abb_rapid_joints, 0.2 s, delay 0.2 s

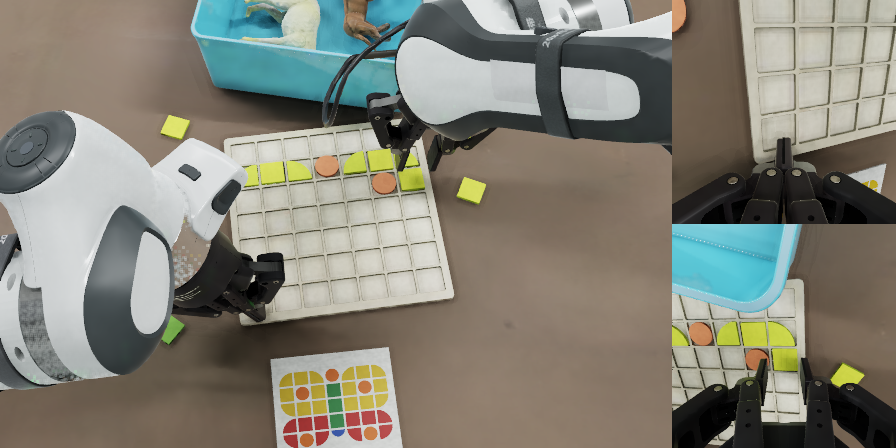R joints 7 23 25 -111 0 131 25, 501 -47 39, -9 14 -99, 14 -98 -16, 32. L joints -20 -8 -28 -156 -53 161 -7, 331 104 19, 7 -36 -93, 16 -92 37, 0. Camera -2 1 860, 46 3 -89, 7 -100 0
T_ROB_R: MoveAbsJ [7.4,22.9,25.5,-110.7,0.3,131.1,24.5], vmax, fine, tool0;
T_ROB_R: g_MoveTo 31.7;
T_ROB_L: MoveAbsJ [-20.2,-8.2,-28.2,-156.3,-52.6,160.5,-6.8], vmax, fine, tool0;
T_ROB_L: g_MoveTo 0.3;

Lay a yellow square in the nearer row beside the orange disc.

T_ROB_R: MoveAbsJ [-3.1,12.5,32.2,-126.3,0.6,142.7,-24.7], vmax, fine, tool0;
T_ROB_R: g_MoveTo 53.9;
T_ROB_L: MoveAbsJ [-21.1,-6.8,-28.4,-156.5,-55.2,161.9,-5.3], vmax, fine, tool0;
T_ROB_L: g_MoveTo 0.5;
